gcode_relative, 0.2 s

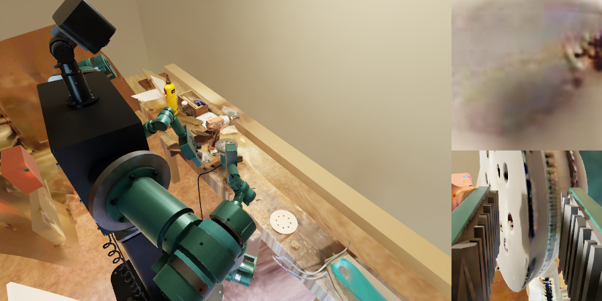R 441 105 140, 47 81 -34, -18 -29 -94, 24. L 325 210 84, 31 -15 -94, -42 -91 0, 69. Camera -57 -586 894, 43 62 -65, 82 -57 0

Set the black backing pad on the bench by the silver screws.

T1 G91 G1 X0.1 Y0.2 Z-0.7 A0.0 B0.0 C0.0 S14.9
T2 G91 G1 X0.0 Y0.0 Z0.0 A0.0 B0.0 C0.0 S64.0
